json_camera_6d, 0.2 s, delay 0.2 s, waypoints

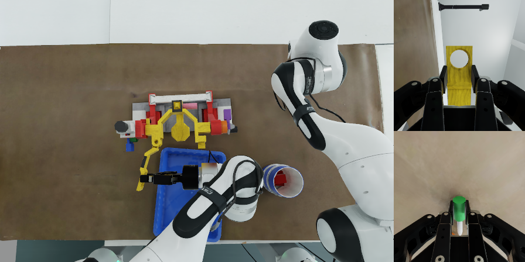R 362 -179 864, 12 22 97, 69 -72 8, 20. L -156 143 651, -100 1 0, -1 -12 -99, 36. Camera 858, 0 -12 -99
{"right": {"position": [0.362, -0.179, 0.864], "rotation": [-0.715, -0.657, 0.241, 0.689, -0.721, 0.079], "gripper": 0.020}, "left": {"position": [-0.156, 0.143, 0.651], "rotation": [0.008, 0.993, -0.120, -0.006, -0.120, -0.993], "gripper": 0.036}}

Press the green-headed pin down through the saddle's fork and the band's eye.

{"right": {"position": [0.362, -0.182, 0.847], "rotation": [-0.706, -0.666, 0.243, 0.699, -0.711, 0.082], "gripper": 0.000}, "left": {"position": [-0.157, 0.143, 0.651], "rotation": [0.011, 0.993, -0.116, -0.005, -0.116, -0.993], "gripper": 0.000}}
